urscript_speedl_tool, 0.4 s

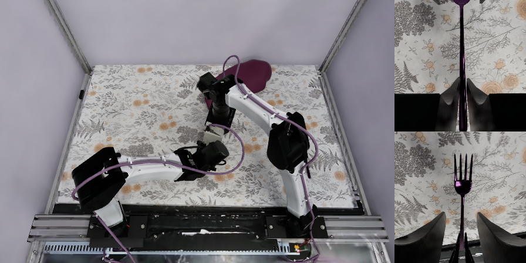R 70 849 504, 5 99 16, 94 1 -33, 38. L 38 878 412, 26 66 70, 94 0 -35, 7. Camera 969, -1 86 51, 100 1 0

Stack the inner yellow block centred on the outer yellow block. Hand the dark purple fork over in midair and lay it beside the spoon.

speedl(in_tool([0.001, -0.004, -0.001, 0.00, 0.00, 0.00]), a=5) # right
rq_move(144) # right
speedl(in_tool([0.000, -0.002, 0.001, 0.01, 0.02, -0.01]), a=5) # left
rq_move(255) # left
